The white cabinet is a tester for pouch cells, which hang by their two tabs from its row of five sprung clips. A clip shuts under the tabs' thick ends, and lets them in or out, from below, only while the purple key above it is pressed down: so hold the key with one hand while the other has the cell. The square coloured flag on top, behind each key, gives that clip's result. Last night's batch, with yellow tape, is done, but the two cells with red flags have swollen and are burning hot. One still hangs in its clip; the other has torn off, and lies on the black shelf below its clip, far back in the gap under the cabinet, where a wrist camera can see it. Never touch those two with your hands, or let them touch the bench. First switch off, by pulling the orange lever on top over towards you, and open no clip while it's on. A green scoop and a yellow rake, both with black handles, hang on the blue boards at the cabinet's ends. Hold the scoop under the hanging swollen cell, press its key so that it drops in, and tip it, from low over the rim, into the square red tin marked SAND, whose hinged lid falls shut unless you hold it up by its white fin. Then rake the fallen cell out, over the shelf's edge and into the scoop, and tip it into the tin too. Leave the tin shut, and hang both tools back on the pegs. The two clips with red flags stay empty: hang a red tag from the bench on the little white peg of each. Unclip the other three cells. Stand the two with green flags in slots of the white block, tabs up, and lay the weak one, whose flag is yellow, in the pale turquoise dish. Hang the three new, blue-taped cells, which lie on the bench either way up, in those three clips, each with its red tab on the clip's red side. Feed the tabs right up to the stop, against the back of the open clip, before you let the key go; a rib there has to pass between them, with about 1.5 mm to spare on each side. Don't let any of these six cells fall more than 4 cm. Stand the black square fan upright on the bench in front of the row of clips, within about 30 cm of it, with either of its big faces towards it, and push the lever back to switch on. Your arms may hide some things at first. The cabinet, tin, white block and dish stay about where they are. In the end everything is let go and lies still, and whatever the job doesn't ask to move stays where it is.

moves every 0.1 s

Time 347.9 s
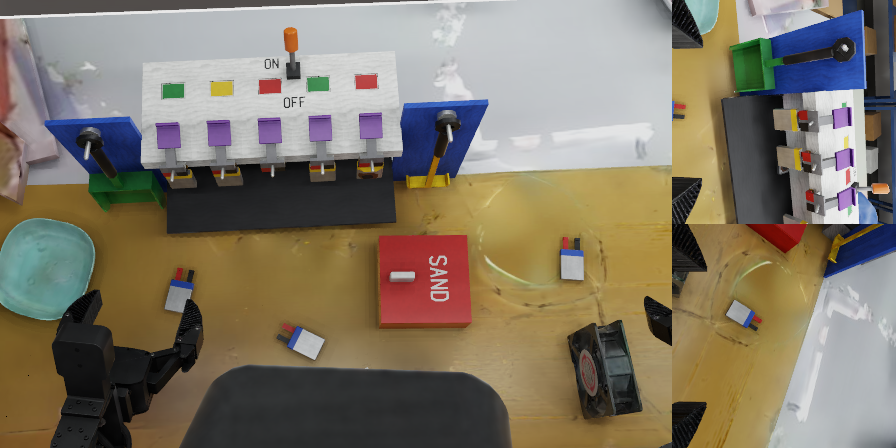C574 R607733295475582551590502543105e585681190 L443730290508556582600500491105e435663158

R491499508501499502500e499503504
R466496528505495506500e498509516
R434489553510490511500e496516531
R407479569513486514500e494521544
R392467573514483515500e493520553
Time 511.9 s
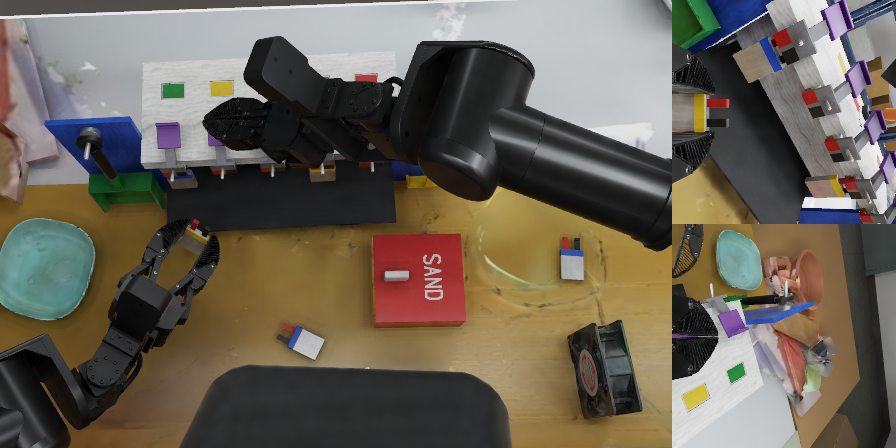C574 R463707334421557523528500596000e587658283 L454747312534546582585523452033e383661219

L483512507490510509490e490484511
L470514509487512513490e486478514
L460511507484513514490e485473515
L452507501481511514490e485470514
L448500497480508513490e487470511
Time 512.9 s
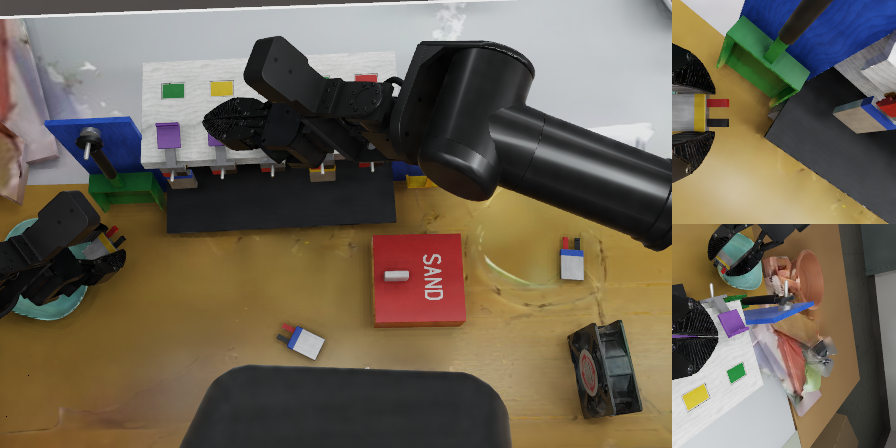C574 R463707334421557523528500596000e587658283 L423753310529587540563514423033e375642227

hold
hold
hold
L492503500498499502490e501501502
L473513500492495505490e502506506
L453521499486491507490e505512513
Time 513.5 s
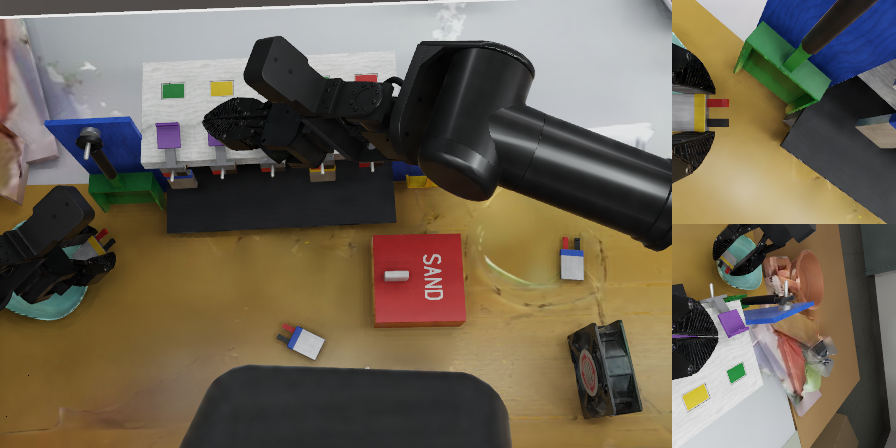C574 R463707334421557523528500596000e587658283 L416756309524591534565511425033e375643229

L442521497482487508490e507514517
L445516494482485507490e508513520
L459508494484486505490e507511519
L476503495489490503490e505507513
L492500500496496501490e502503506
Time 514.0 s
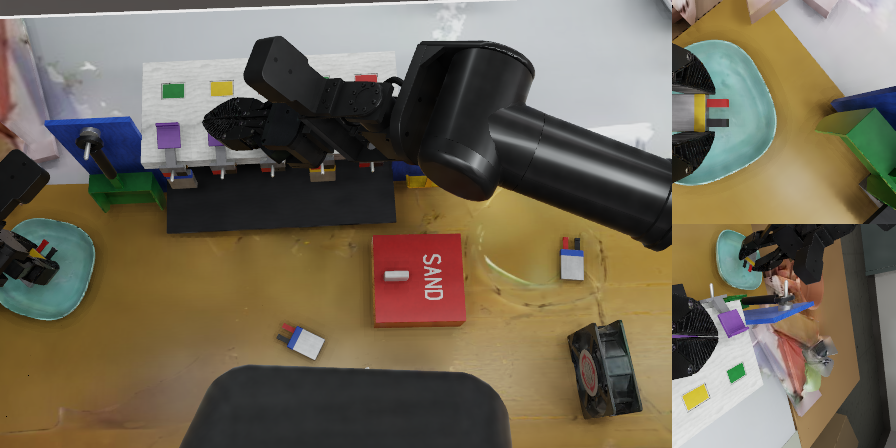C574 R463707334421557523528500596000e587658283 L396762306509599512579501438033e379649236

hold
hold
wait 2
L499505500
L500510500
L500513499
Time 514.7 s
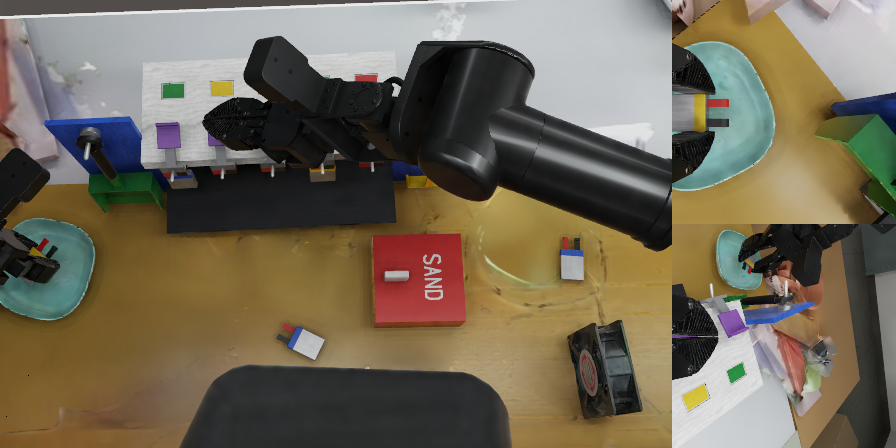C574 R463707334421557523528500596000e587658283 L395765307509599513579501439033e380650237

L500514498
L500513498
L500513498
L500513498
L500512498
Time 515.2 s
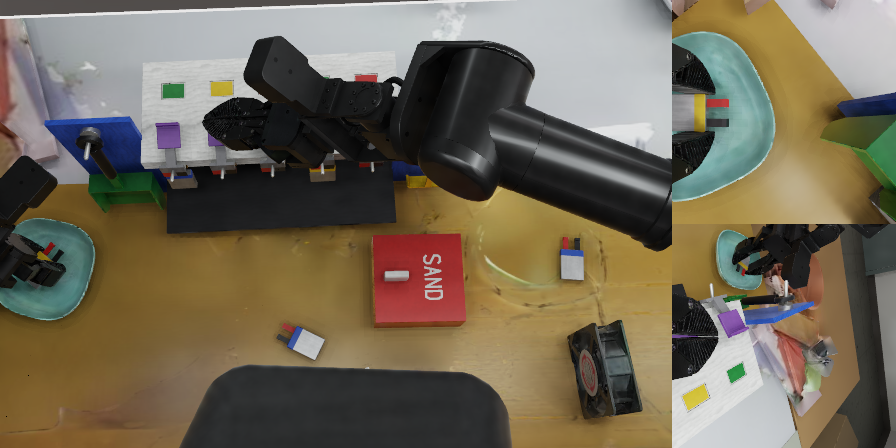C574 R463707334421557523528500596000e587658283 L395771307509599513579501439033e382653238

L500511498
L500510498
L500506498
L500503498
L500501499500500500514
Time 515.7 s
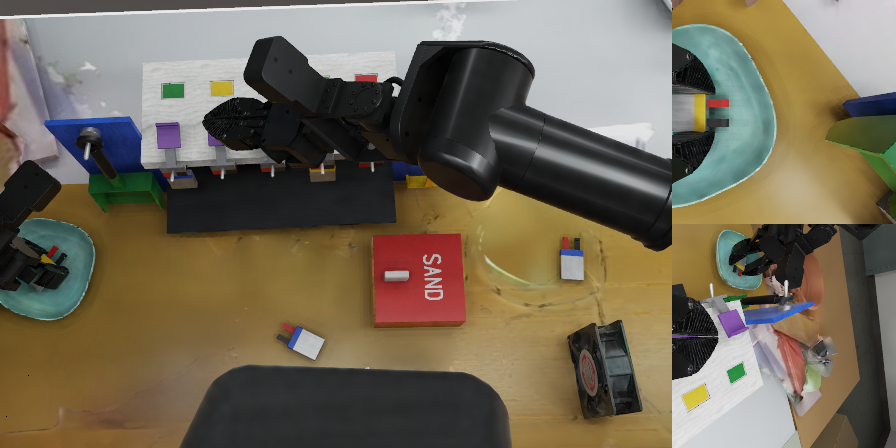C574 R463707334421557523528500596000e587658283 L395774306509599512579501439033e383655239

L500501499500500500513
L500500499500500500511
L500500499500500500505
hold
hold
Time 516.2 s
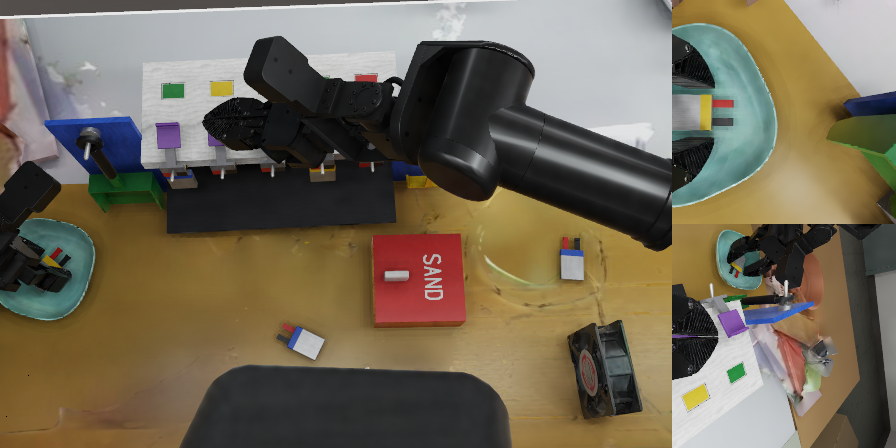C574 R463707334421557523528500596000e587658283 L395774306509599512579501439045e382655238

hold
L500495500
L500489499
L499484500
L499481500
L499480501
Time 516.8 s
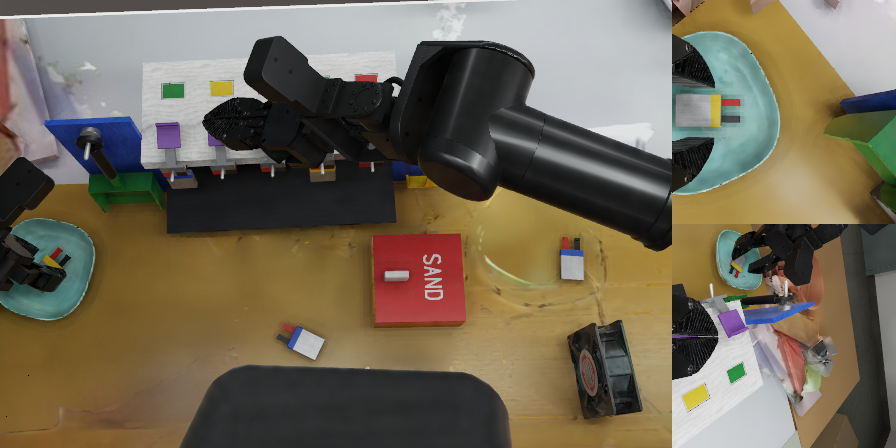C574 R463707334421557523528500596000e587658283 L395767305509599512579500439045e380651237

L499479501
L500487502
L500495502
hold
hold
R499500491501500499500e501500499
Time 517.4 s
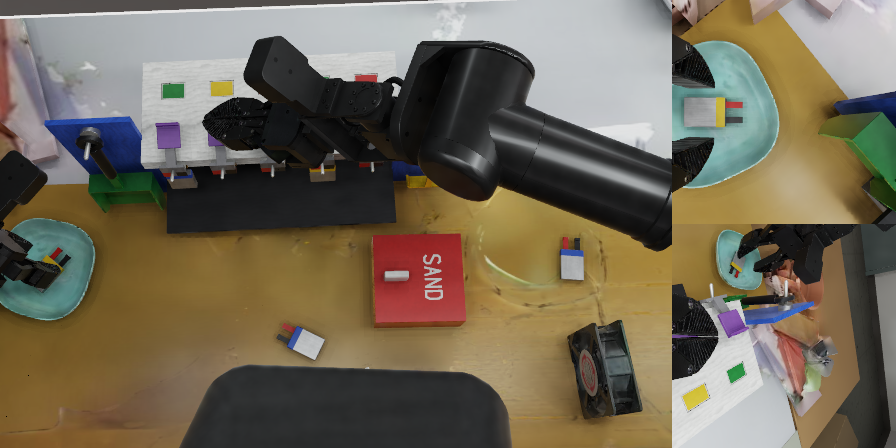C574 R463707334422557524529500596000e588658283 L395763306509599512579501439045e379649236

R500501470502500496500e505501497
R503503449503499494500e508502495
R503502452503497495500e508502495
R502502474501498498500e504501497
R501501493
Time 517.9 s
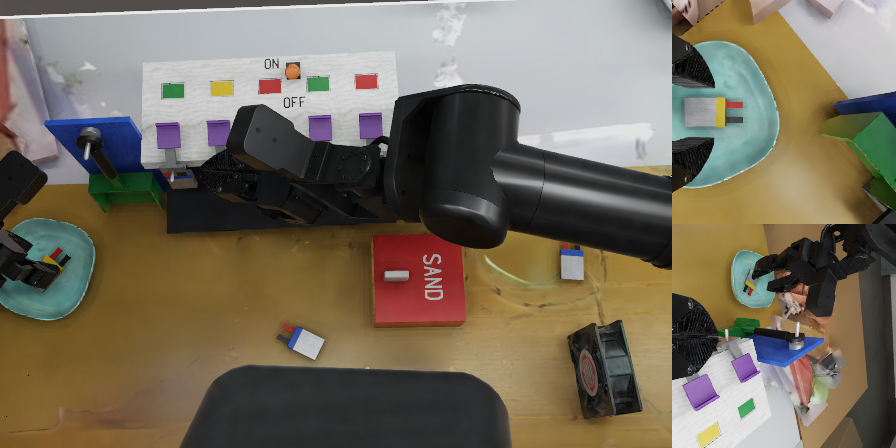C574 R463707319425561525528494596000e590659281 L395763306509599512579501439045e379649236

R501502499
hold
hold
R502512497498501498500e497503499
R509540491494505492500e492511496
R520575478490509484500e485523490
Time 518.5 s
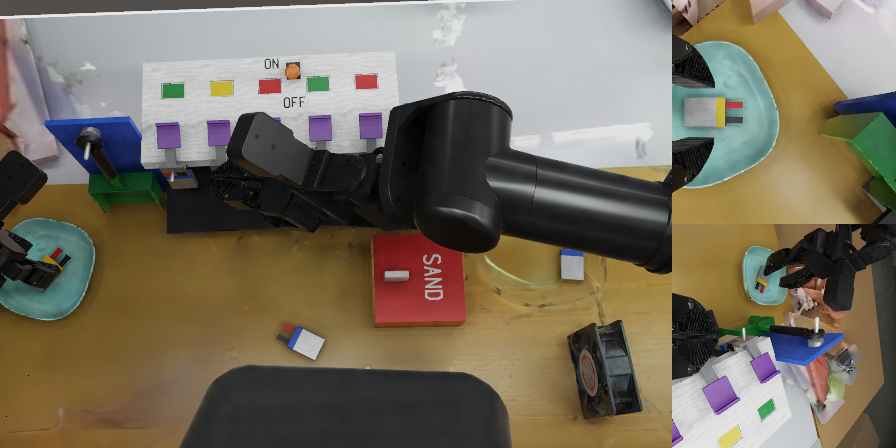C574 R466717317431568527533497594000e588662280 L395763306509599512579501439045e379649236

R530600459486511478500e479532483
R538608440485509474500e476536477
R543600427486505472500e475535474
R541582424488502474500e477531474
R534558434491499480500e482524477
